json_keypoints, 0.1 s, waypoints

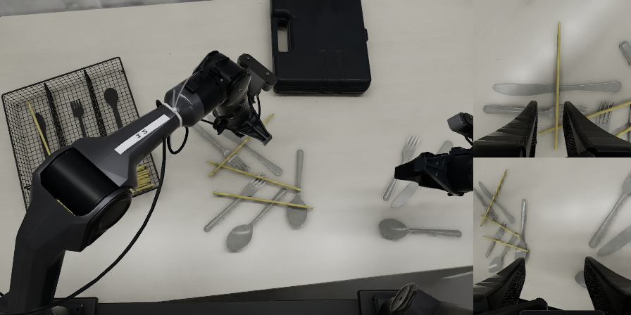R 234 -331 145, 24 49 -84, -5 -85 -52, 59. L 366 -27 95, 14 -13 -98, -71 -71 -1, 25. Camera -2 0 849, 37 -3 -93, -3 -100 2
{"right": {"points": [205.1, -390.5, 245.2, 236.2, -297.5, 165.5, 232.4, -365.2, 124.4]}, "left": {"points": [349.5, -12.0, 212.4, 350.4, -43.2, 94.3, 382.4, -11.2, 94.8]}}

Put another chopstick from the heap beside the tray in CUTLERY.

{"right": {"points": [205.0, -389.6, 246.2, 236.9, -296.9, 166.4, 232.8, -364.9, 125.4]}, "left": {"points": [348.0, -21.3, 216.4, 348.3, -53.8, 98.6, 381.2, -21.0, 98.8]}}
